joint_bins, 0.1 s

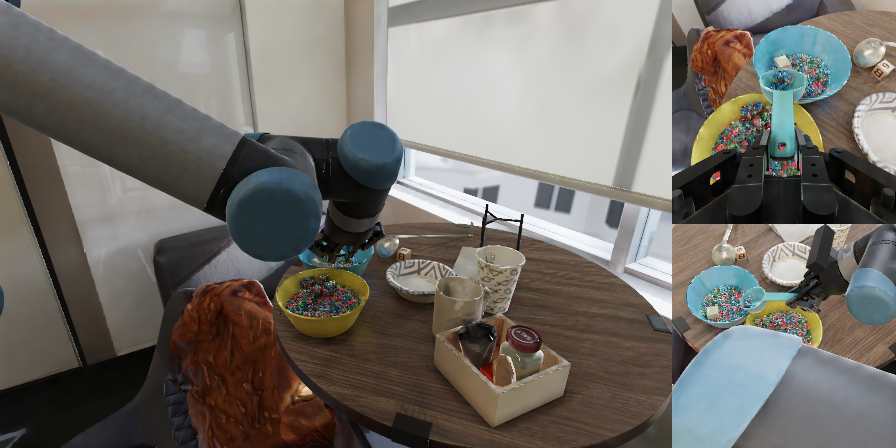R joints -229 -68 102 -116 -51 -103, 585 -236 150, 42 48 -77, 77 -64 2, 20. Camera 85 -599 462, 74 55 -38, 58 -81 -4

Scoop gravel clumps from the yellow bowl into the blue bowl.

131 127 129 121 123 135 1
